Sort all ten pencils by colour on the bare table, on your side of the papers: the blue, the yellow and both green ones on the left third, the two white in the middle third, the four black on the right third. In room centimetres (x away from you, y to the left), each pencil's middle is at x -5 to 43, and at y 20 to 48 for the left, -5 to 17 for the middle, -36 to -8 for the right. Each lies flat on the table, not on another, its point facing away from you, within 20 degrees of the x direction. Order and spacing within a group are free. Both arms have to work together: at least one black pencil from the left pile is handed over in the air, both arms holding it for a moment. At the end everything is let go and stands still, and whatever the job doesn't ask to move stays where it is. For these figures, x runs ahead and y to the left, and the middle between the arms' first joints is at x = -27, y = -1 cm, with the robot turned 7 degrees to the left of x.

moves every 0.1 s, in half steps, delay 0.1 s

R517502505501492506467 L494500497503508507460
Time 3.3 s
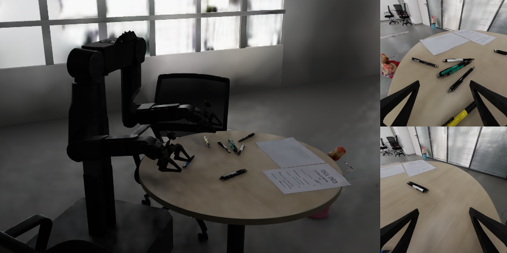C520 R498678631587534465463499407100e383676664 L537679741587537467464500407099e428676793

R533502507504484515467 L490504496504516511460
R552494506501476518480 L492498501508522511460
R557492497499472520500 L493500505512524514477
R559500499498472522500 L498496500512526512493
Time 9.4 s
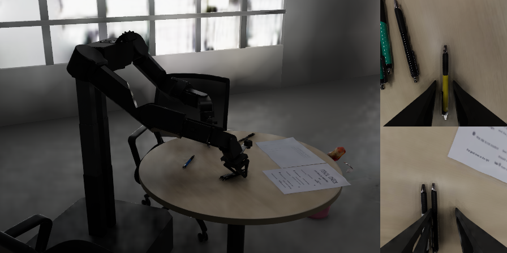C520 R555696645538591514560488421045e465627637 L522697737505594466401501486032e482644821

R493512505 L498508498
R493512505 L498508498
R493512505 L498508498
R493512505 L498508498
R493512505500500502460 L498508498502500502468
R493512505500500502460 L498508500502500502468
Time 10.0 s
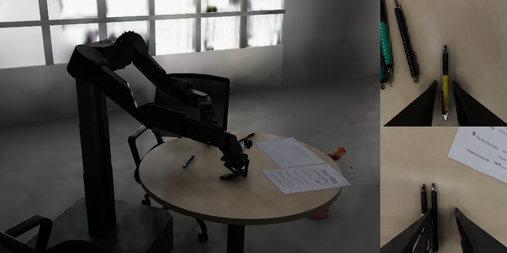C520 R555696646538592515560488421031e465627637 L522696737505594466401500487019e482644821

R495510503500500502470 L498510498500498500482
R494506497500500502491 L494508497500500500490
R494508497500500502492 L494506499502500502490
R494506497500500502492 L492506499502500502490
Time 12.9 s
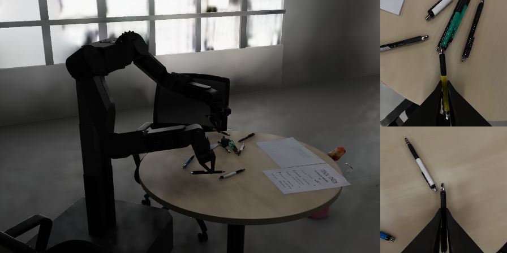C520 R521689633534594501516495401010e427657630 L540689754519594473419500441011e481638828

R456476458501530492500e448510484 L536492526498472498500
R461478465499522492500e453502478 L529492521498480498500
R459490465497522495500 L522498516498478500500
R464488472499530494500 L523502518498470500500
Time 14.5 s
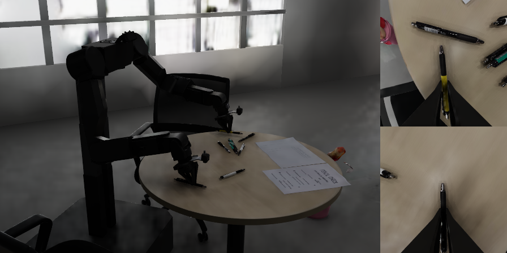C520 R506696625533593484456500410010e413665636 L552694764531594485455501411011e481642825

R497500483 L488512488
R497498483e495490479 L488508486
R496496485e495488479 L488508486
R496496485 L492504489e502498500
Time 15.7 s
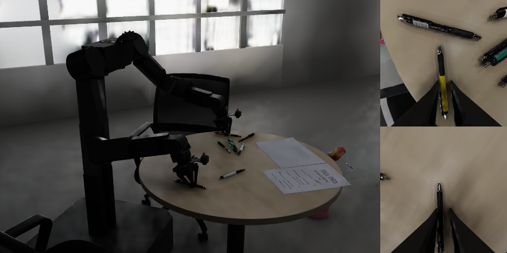C520 R505696623533593483455500411023e412664634 L550697761530594484453500412022e480643824

R504494501 L503496505
R504496501 L503496505
R502496502 L503496505
R502496502 L502498502
R502496502
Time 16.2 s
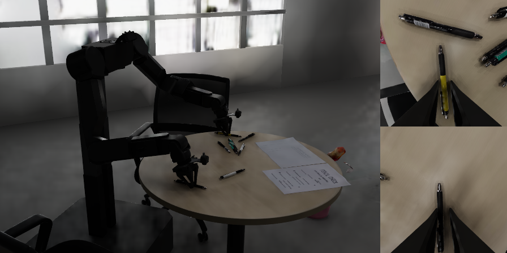C520 R505696623533593483455500411023e412664634 L550696762530594485453500412022e481642824

hold
R502480502 L502478500
R502460502 L502458500
R521450507 L505452493
R539450510497498493500 L507458483
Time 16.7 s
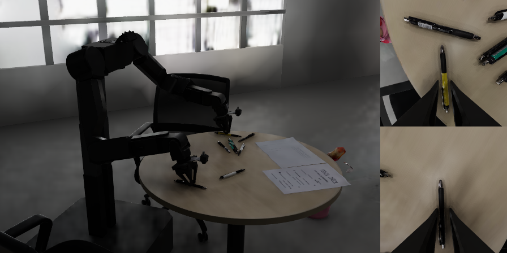C520 R505692623531594484454501411023e414663633 L550692762529595486454501411022e482641825

R549466524499488496515e542476480 L505472468496510497519
R553482537500476498515e542472478 L504478460496518497520
R551494535498466502509 L503482454498524500512
R546500517497466504500 L499490453500528502500e531478487
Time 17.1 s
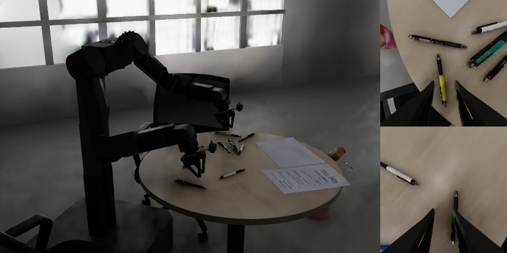C520 R515687630536593489468502405037e421659630 L551686757529594482444501417041e485638824

R546502517497466504500 L501492454500530502500e532478487
R547502520500466502500 L504496462502530500500
R547502522499466504500e545456473 L507496467500526500500
R547504520497466504500e547452473 L504498460500526500500
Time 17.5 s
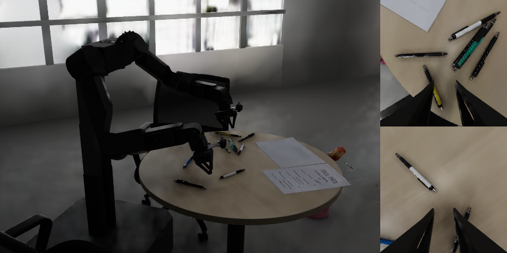C520 R525686637537593500494503400038e429653627 L552683749524594476427501431041e490634821

R546502514493464503500 L503498456500528502500
R544506517499466504500 L502498448498530502500
R545508521499466504500 L503498444498530502500
R548506526499466504500 L501500445497528504500e534484465
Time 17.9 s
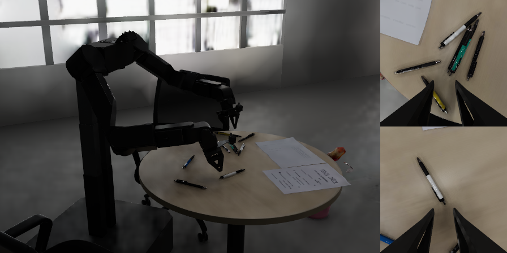C520 R533686639536593507521499402038e439644624 L553682742519594472414502449041e495631817

R554506539501464504500 L503500446498528502500e534482463
R555508545501464504500 L502500450502530500500
R547516538501466504500 L502502448500530502500
R538522528501466504500 L501504443500530502500
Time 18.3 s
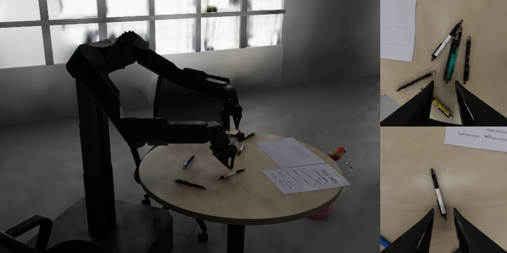C520 R544686646533593516547499412038e450635626 L553680734512594469405502469041e501627811

R523532518499474506500 L502508448500522502500
R516534513499482506500 L502512448500516502500
R506532511499490506500 L499522457500508502500
R505530509 L500528464
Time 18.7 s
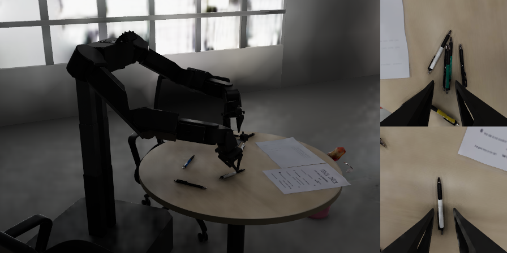C520 R547691648528594521559500420038e459628629 L555681727508594467402501480041e505626805

R504520513 L496530475
R504516515 L495528481
R504512515 L492526485
R504514515 L490526486
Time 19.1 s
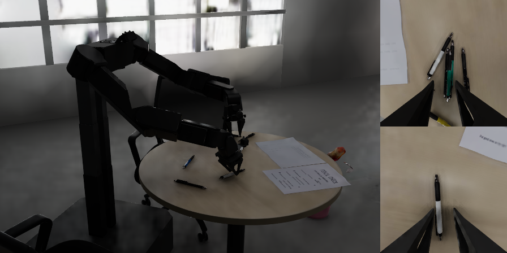C520 R547694647528594521559500419038e461627631 L556685725508594467402501479041e505627802

R506510515 L488526486
R505506517 L488526484
R505504517 L486528484
R506504515 L484528485
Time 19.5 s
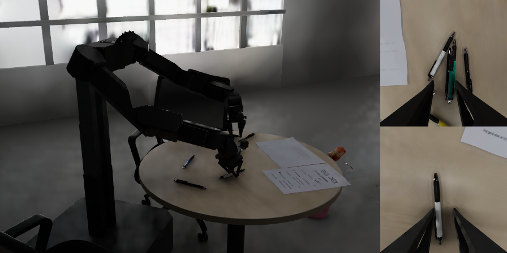C520 R547696647528594520559500419038e461627632 L557686725509594467402502479041e506627801

R506506515 L484526485
R506504515 L484526487
R503502517 L482524487
R503502517 L482522485
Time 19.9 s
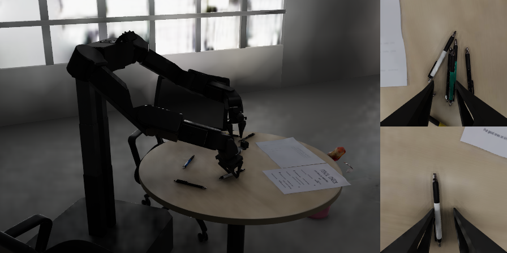C520 R547696647528594520559500419038e462627632 L557687725509594467402502479041e506628801

R503502519 L482522485
R503502519 L482522485
R503502519 L482520487
R503502519 L483516489
R502502514 L493508495
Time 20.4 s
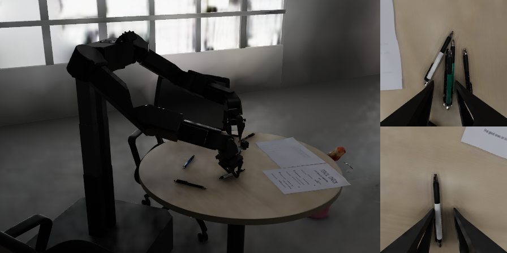C520 R548696649527594521560500420038e462627633 L555689724507594467402501480041e505629800

R499502504
R499502492
R499500492
R497502491
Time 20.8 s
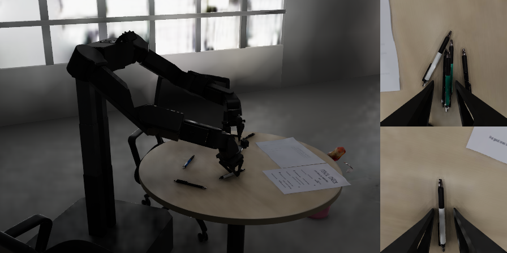C520 R548696650528594521561500420038e463627634 L555690723507594467402501480041e505629799

R497502493
R497502493
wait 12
L494502499500502500477
L490506500500504500477
L490510500500504500487
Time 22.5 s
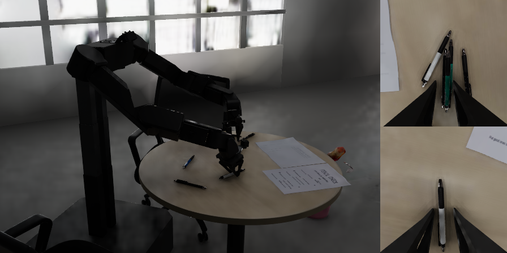C520 R548696650528594521561500420038e463627633 L554691723507594467402501481017e505629799

L491514503500504500500
L496512501
L498512502
L500514502
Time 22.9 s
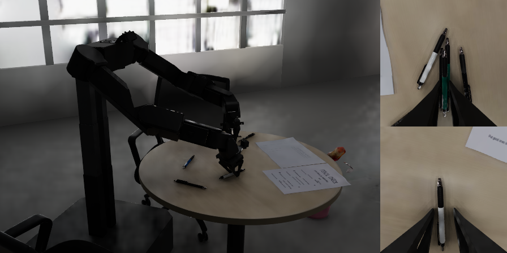C520 R548696649528594521560500420038e463627633 L553692723507594466401501483017e505630799

L500516502
L500512502
L500506502
hold
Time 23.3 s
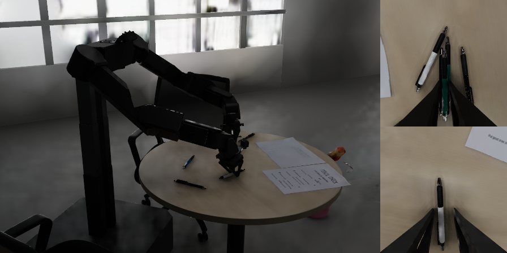C520 R548696649528594521560500420038e463627633 L553694723507594466401501483017e505630799

L500504502
L498504502
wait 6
R502500502500500500462 L498502502502500500483
R502500502500500500462 L498502502500500500483
R500500502502500500477 L498502502500500502492
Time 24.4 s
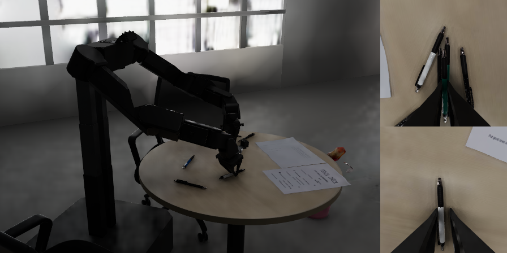C520 R548696650527594521561500420009e463627633 L553694723507594466401501483009e505630799

R499502504502500500492 L498502502502500502492
R500502500500502500492 L500502502500500500492
R500502500500500500492
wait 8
R500466500500502500506 L499474504502500500506
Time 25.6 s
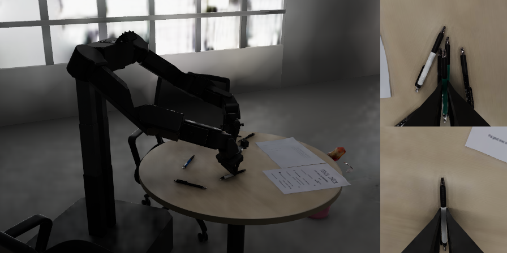C520 R548696649528594521560500420009e462627632 L553694723507594466401501483009e505630799

R500432500 L499448504
R500426512501508494500 L501440516496490499500
R499436520501518492500 L509440534493480495500
R487464544503524492500 L509458560497470495500
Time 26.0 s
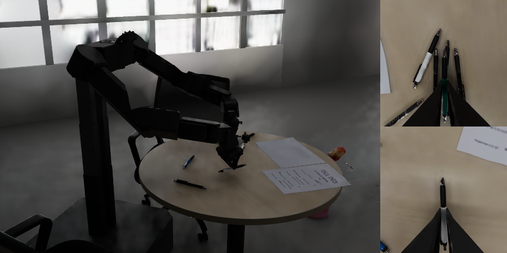C520 R547687649526595517551501414010e458631631 L551689724507594468403499477009e503631802

R482482552501528492500 L502474563496466497500
R477486553501528492500 L496474552494466497500
R479484553501528492500 L498472550495466495500
R483484558501530492500 L501472555497466495500
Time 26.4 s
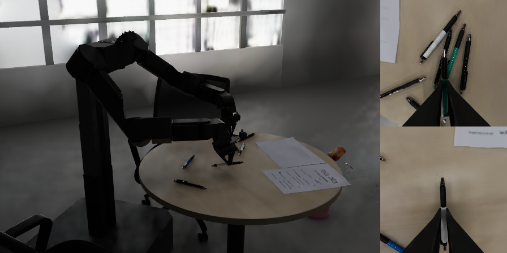C520 R541687654530595508527500404010e451642633 L549689735515595471412499453009e497633812

R485484568503528492500 L501474557497466495500
R485486579505528493500 L503478557497466493500
R485488570503528492500 L501480557497466495500
R481492566503530492500e496526536 L504484553499466496500
